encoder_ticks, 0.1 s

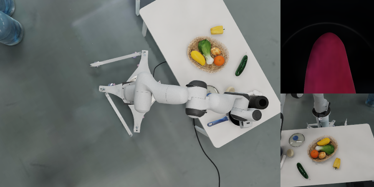R joints -9 52 -9 -82 5 133 25, 690 -203 67, -3 -5 -100, 4 -100 5, 39. Camera -52 -3 2008, 2 0 -100, 100 -7 2
1948,2640,1947,1117,2110,3557,2331,39

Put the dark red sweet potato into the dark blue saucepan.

1923,2664,1972,1143,2131,3564,2298,35
